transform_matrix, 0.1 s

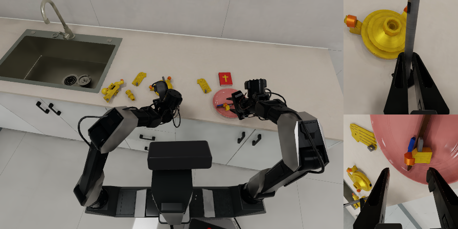R 354 -267 64, 58 27 -77, -70 -32 -64, 44. L 424 18 65, 90 -3 -43, 6 -98 20, 10. Camera -115 -7 798, 50 1 -87, -2 -100 -2
right matrix: 0.417 -0.701 0.578 0.354 -0.909 -0.318 0.270 -0.267 -0.005 -0.638 -0.770 0.064; gripper: 0.044
left matrix: 0.427 0.061 0.902 0.424 0.208 -0.978 -0.033 0.018 0.880 0.202 -0.430 0.065; gripper: 0.010

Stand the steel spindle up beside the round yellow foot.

right matrix: 0.417 -0.700 0.579 0.354 -0.909 -0.319 0.269 -0.267 -0.004 -0.638 -0.770 0.064; gripper: 0.043
left matrix: 0.290 0.055 0.955 0.420 0.140 -0.990 0.014 -0.003 0.947 0.130 -0.295 0.065; gripper: 0.000
